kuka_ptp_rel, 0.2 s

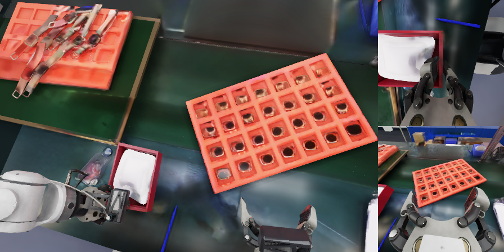R joints -126 -79 97 -135 -79 -4 17, 358 -245 198, 95 13 -27, 14 -99 0, 121. L joints 41 -29 -9 -121 48 -20 -39, 252 106 75, 6 -50 -86, -100 -9 -1, 9. Camera 338 -135 710, 25 18 -95, 24 -96 -12

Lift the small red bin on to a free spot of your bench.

L: PTP_REL {A1 6.09, A2 0.57, A3 -1.71, A4 -1.45, A5 4.93, A6 0.99, A7 0.74}
L: GRIP(0.0)
